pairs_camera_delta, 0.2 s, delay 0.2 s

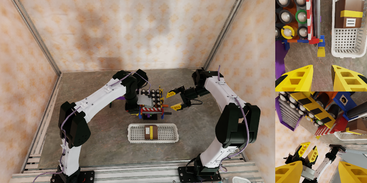R 170 52 756, -82 38 43, 41 91 -3, 50. L -12 89 768, 16 57 81, -1 82 -57, 27. Camera 833, 2 -62 -78

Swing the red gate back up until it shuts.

R: position x=-1 y=-1 z=-6 rotation rx=+0.2 ry=-0.6 rz=+0.5 grip=-1 | L: position x=-1 y=+2 z=+1 rotation rx=-0.2 ry=-0.2 rz=+0.1
